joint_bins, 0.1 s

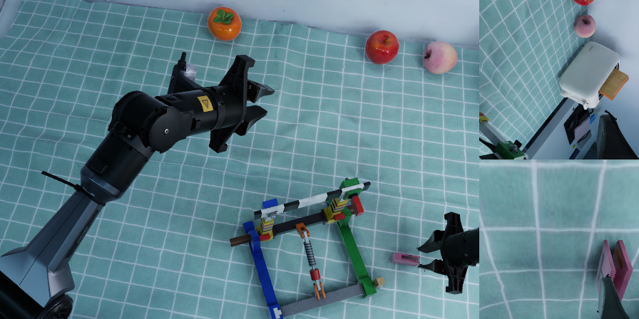R joints -19 100 -56 23 59 56, 278 -315 59, -1 35 -94, -100 0 1, 29. L joints -26 94 -103 -18 51 -87, 397 33 359, 57 -57 -59, 61 -20 77, 29. Camera -5 3 1022, 41 6 -91, 15 -99 0

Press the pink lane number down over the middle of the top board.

130 130 133 131 121 126 76 128 128 128 128 128 128 76
